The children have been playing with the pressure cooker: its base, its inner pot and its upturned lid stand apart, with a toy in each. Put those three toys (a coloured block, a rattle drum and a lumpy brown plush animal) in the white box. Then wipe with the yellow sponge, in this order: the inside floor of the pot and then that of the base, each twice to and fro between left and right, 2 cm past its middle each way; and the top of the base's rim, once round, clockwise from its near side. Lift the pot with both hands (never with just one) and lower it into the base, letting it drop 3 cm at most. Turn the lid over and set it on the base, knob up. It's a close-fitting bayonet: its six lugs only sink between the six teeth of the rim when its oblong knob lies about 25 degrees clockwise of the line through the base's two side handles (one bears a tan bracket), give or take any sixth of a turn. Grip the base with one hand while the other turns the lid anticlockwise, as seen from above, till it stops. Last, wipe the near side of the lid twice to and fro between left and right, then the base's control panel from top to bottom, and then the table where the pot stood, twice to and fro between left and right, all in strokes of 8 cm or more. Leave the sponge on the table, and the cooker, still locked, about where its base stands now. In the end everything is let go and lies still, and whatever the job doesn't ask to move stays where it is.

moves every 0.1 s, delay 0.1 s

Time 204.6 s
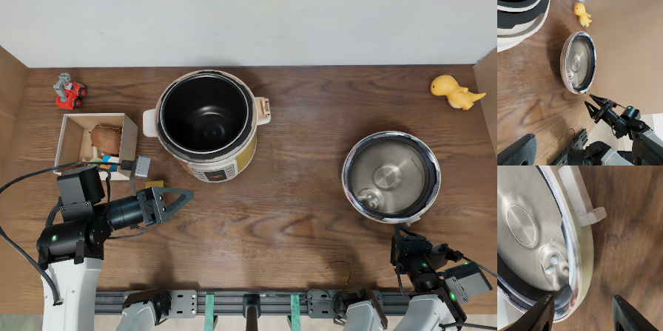C574 R600696258503567574504574433038 L469643277590530533537409482061

hold
hold
R500509504497502501500
R500518507495503502500
R499522511495504503500
R498523510495504504500
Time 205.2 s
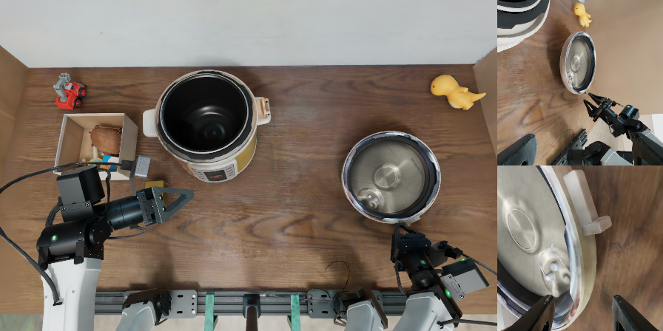C574 R601698261505567574507574433038 L469643277590530533537409482061

R499518508496504504500
R500515507496504504500
R500513506497503503500
R499512506497503503500
R499511505497503503500
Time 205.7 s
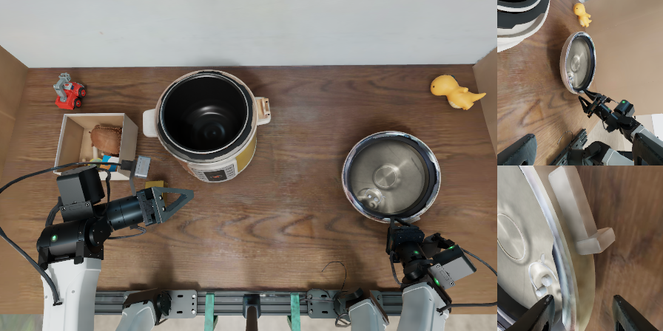C574 R601703265505567574507573432038 L469643277590530533537409482061

R499509505498502503500
R499508506499501502500
R499507506
R498507503499501503500
R498506501498502503500
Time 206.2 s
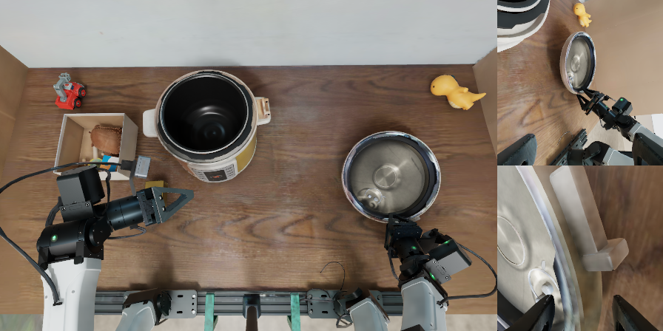C574 R601704268505566575507574433038 L469643277590530533537409482061

R498505500498502503500
R499504500498501502500
R499504500
R499504500
R499503500
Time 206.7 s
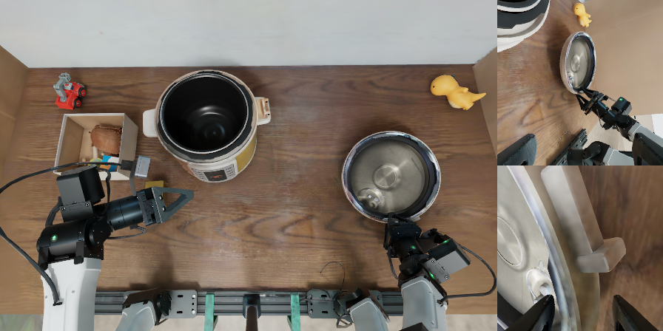C574 R601705268504567574506574433038 L469643277590530533537409482061

hold
hold
hold
hold
hold
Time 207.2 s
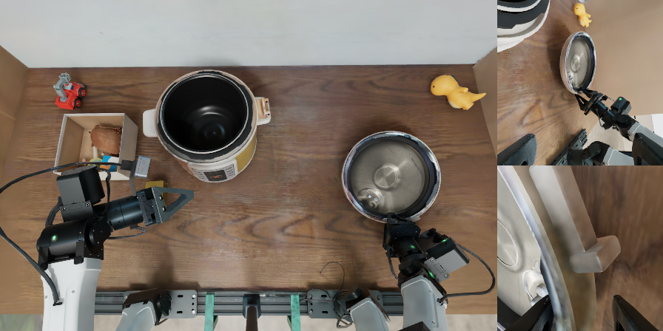C574 R601706268505568573505573432038 L469643277590530533537409482061

R500500500500500500462
R500500500500500500462
R500501499499500500481
R500501499499500500482
R500501499499500500482
R504486502501500498490
R508472505503499495490
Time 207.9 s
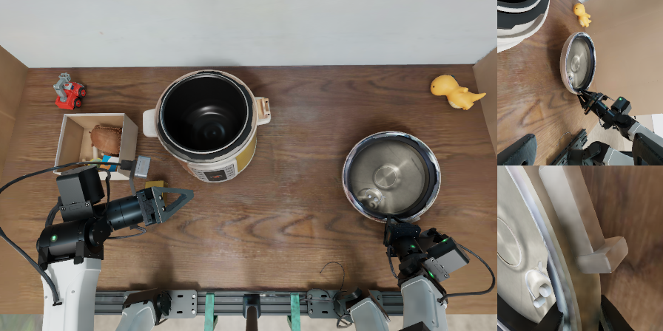C574 R601705268504567574505574433019 L469643277590530533537409482061

R510471507504499494490
R507467509506496491490
R503461510507492489490
R493462511509487487490
R485464514513481485490
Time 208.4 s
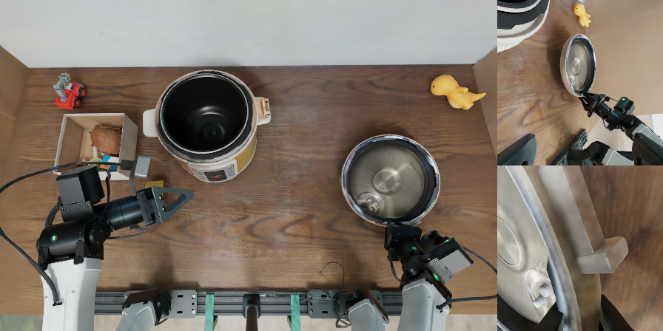C574 R599703265505573569505568427019 L469643277590530533537409482061

R481461518516477482490
R476459520519473480490
R473456523521471480490
R472453524522470480490
R472449525523470480490
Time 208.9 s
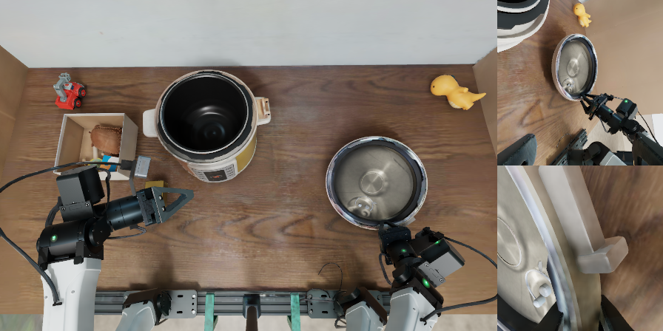C574 R594700264505572569531564430019 L469643277590530533537409482061

R472446526525470480490
R471443526526470481490
R470442526527470482490
R469440525527469483490
R467439525527469483490
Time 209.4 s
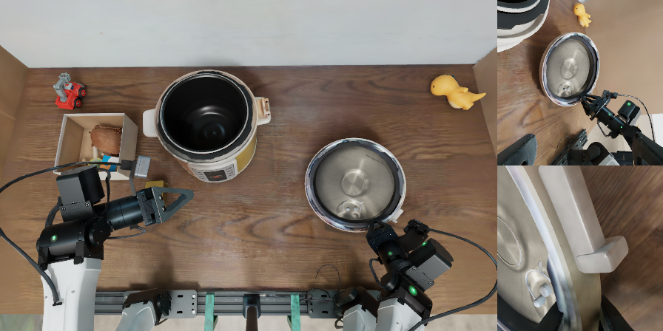C574 R587696266503568573563555446019 L469643277590530533537409482061

R465437524528469484490
R464434524529469484490
R464432522529470485490
R463430520529470485490
R469435518526475491490
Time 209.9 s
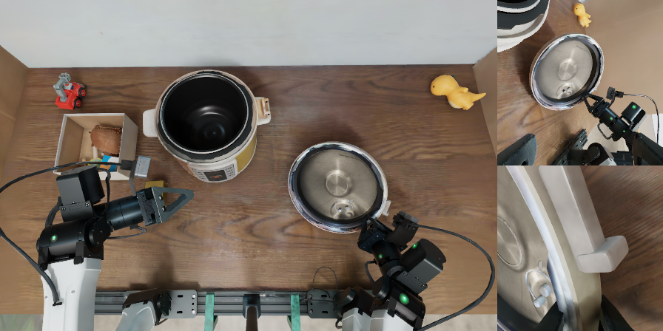C574 R580690269498562579587540471019 L469643277590530533537409482061

R469432517527476491490
R467428517528475489490
R470429517527478492490
R475434515524482497490
R475433514524482496490
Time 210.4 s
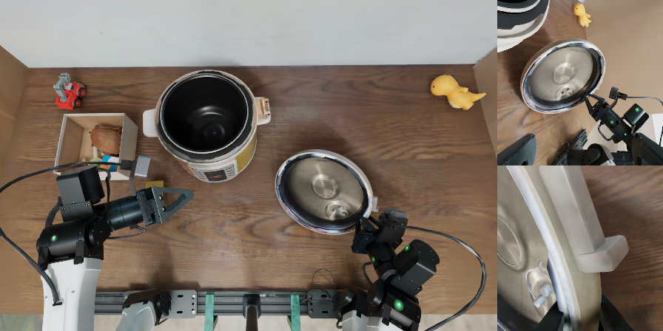C574 R574686270492558581596527491019 L469643277590530533537409482061

R476432514524484497490
R472429513526480492490
R475431513524482495490
R472429511525480492490
R476432511524483495490
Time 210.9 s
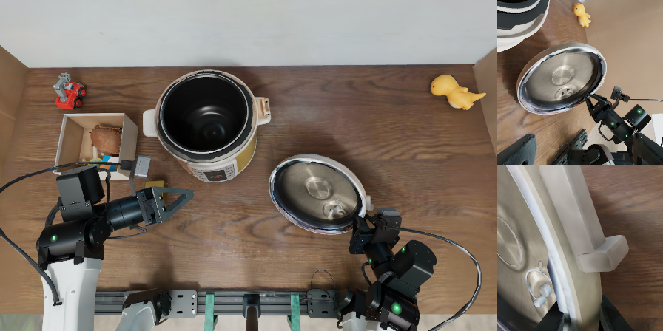C574 R570683271488555583598518502019 L469643277590530533537409482061

R472430509525480491490
R468428508526477489490
R471431508525480491490
R470431506525479490490
R469430504526478489490
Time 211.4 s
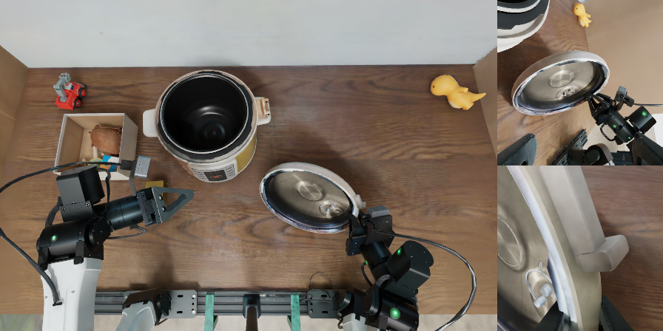C574 R565678272482550584598504519019 L469643277590530533537409482061

R472433504524481492490
R471433502525480490490
R469431501526479489490
R467429500527476486490
R473433500525481491490
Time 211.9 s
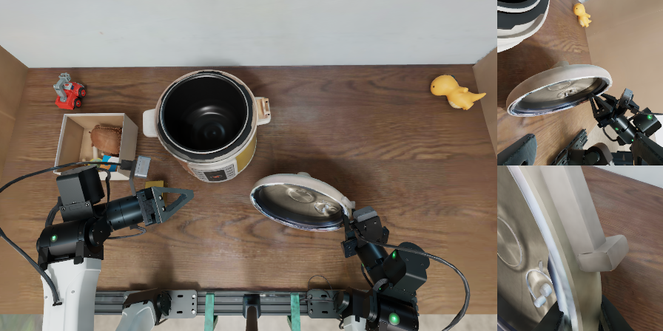C574 R558673272474546585592486536019 L469643277590530533537409482061

R473433499525481490490
R472432498526480489490
R469430497528478486490
R469430496529478485490
R469430495529478485490
